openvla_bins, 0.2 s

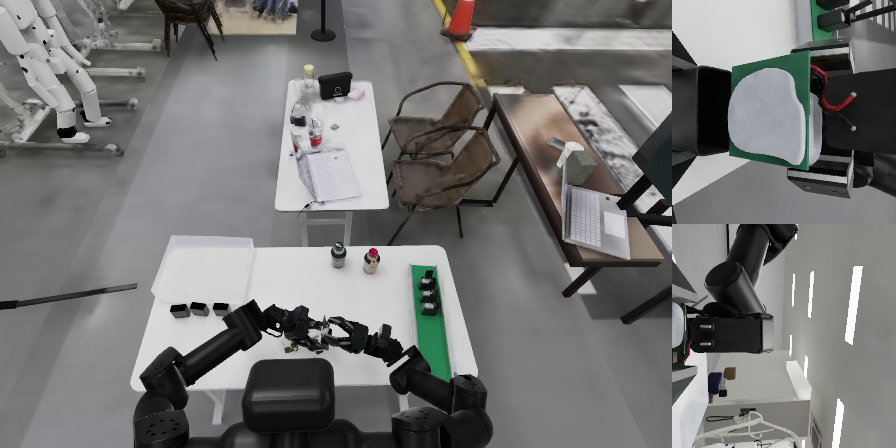R -22 330 1136, -93 -36 -8, 24 -76 61, 47. L -44 391 1223, 83 46 32, -19 77 -61, 55. Camera 1307, 3 -62 -78

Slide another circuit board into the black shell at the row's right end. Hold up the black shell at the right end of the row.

128 131 132 128 125 124 7 128 128 128 128 128 128 34
